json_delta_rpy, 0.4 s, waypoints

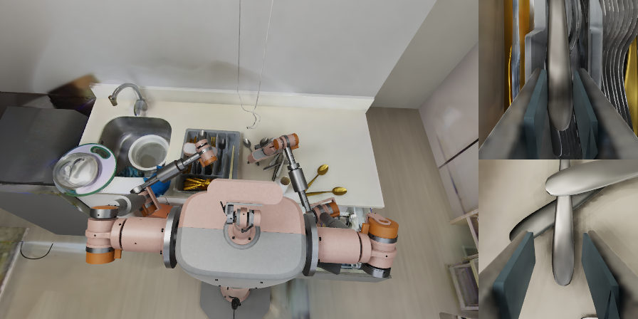R 526 -66 31, 26 25 -93, 47 -88 -10, 30. L 501 218 78, 34 16 -93, -2 -98 -18, 16. Camera -189 10 1293, 49 1 -87, 5 -100 2

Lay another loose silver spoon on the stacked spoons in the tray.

{"right": {"position": {"x": -0.9, "y": -1.0, "z": -1.9}, "rotation": {"roll": -0.4, "pitch": -0.2, "yaw": 0.2}, "grip": 0.36}, "left": {"position": {"x": 0.3, "y": -0.6, "z": 0.8}, "rotation": {"roll": -0.3, "pitch": -0.1, "yaw": 0.0}, "grip": 0.00}}
